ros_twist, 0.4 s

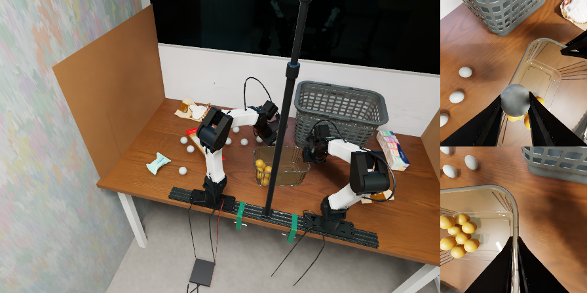R 282 -136 122, 47 25 -85, 27 -95 -13, 7. L 306 27 173, 36 -43 -83, -74 -67 3, 34. Camera -691 41 1022, 71 18 -68, 25 -97 0

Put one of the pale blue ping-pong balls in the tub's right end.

right_twist: {linear: {x: 0.000, y: 0.001, z: 0.000}, angular: {x: 0.00, y: 0.00, z: 0.00}}
right_gripper: {position: 0.000}
left_twist: {linear: {x: -0.022, y: -0.102, z: -0.095}, angular: {x: -0.22, y: -0.07, z: 0.11}}
left_gripper: {position: 0.027}
